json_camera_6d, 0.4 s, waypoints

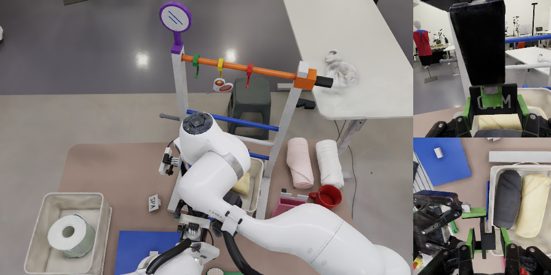R -14 156 978, 1 55 83, 17 -82 54, 42. L -13 174 994, 17 -82 55, 98 14 -10, 62. Camera 1233, 0 -55 -84
{"right": {"position": [-0.014, 0.156, 0.978], "rotation": [-0.985, -0.138, 0.099, 0.170, -0.822, 0.543], "gripper": 0.042}, "left": {"position": [-0.013, 0.174, 0.994], "rotation": [-0.002, -0.554, -0.833, 0.985, 0.143, -0.098], "gripper": 0.062}}

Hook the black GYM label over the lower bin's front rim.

{"right": {"position": [-0.014, 0.157, 0.978], "rotation": [-0.985, -0.144, 0.092, 0.171, -0.821, 0.544], "gripper": 0.000}, "left": {"position": [-0.014, 0.174, 0.994], "rotation": [-0.002, -0.554, -0.832, 0.985, 0.143, -0.098], "gripper": 0.022}}
